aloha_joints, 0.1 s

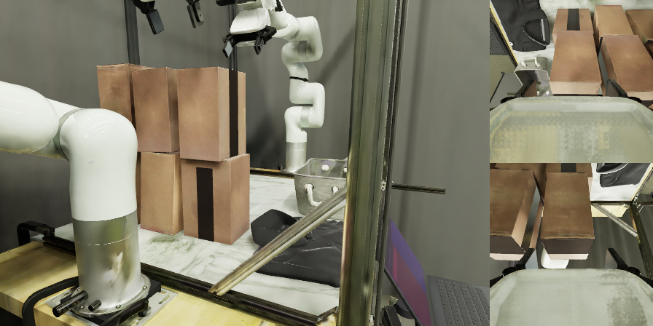R joints 2 -5 -81 1 44 -2, -14 73 478, -2 67 -74, -100 -2 1, 88. L joints -19 -72 -52 10 95 -17, -19 350 479, 0 -50 -87, 100 2 -1, 88. Camera -413 853 330, 44 -88 -19, -90 -44 0
[-0.327, -1.251, -0.916, 0.166, 1.665, -0.300, 0.99, 0.030, -0.091, -1.408, 0.026, 0.762, -0.030, 0.99]

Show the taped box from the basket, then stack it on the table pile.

done
